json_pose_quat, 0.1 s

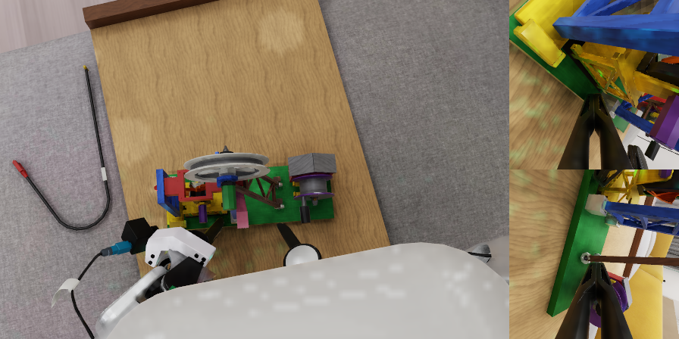R 218 -34 65, 81 28 -51, 46 24 86, 0. L 244 51 34, 53 -48 -70, 52 -47 71, 0. Camera 163 17 781, 19 -4 -98, -20 -98 0
{"right": {"position": [0.218, -0.034, 0.065], "rotation": [0.302, 0.478, 0.726, 0.392], "gripper": 0.000}, "left": {"position": [0.244, 0.051, 0.034], "rotation": [0.353, 0.843, 0.375, 0.156], "gripper": 0.000}}

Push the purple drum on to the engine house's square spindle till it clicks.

{"right": {"position": [0.220, -0.035, 0.065], "rotation": [0.302, 0.486, 0.718, 0.396]}, "left": {"position": [0.242, 0.051, 0.032], "rotation": [0.350, 0.845, 0.375, 0.153]}}
